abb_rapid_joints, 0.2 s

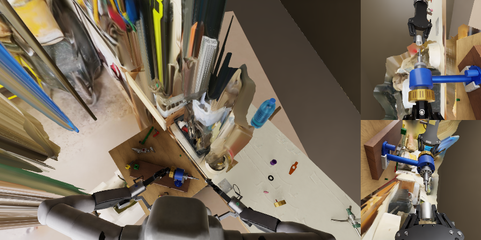R joints 11 75 -83 -107 -58 18 -56, 273 -130 98, 62 78 9, -24 8 97, 24. L joints -45 68 110 -107 41 7 47, 318 87 99, 58 -81 -1, -1 0 -100, 24. Camera 37 12 1202, 47 2 -88, 5 -100 1
T_ROB_R: MoveAbsJ [11.0,74.7,-82.7,-107.1,-58.3,18.4,-56.4], vmax, fine, tool0;
T_ROB_R: g_MoveTo 23.9;
T_ROB_L: MoveAbsJ [-44.8,67.8,110.0,-107.2,41.4,6.9,47.3], vmax, fine, tool0;
T_ROB_L: g_MoveTo 24.0;

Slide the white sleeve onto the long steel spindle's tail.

T_ROB_R: MoveAbsJ [11.0,73.4,-82.7,-106.7,-58.3,18.6,-56.3], vmax, fine, tool0;
T_ROB_R: g_MoveTo 0.0;
T_ROB_L: g_MoveTo 0.0;
